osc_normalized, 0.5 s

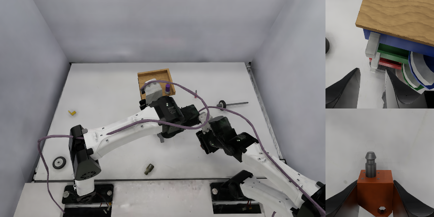R 189 -195 64, 46 30 -84, 55 -84 0, 31. L 256 45 249, 80 38 -46, 43 -90 2, 27. Camera -109 9 852, 53 -2 -85, -2 -100 1

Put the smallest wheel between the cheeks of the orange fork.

[-0.015, -0.003, 0.014, -0.005, 0.025, 0.008, 1.00, 0.005, -0.006, -0.012, -0.011, -0.006, 0.002, 0.42]
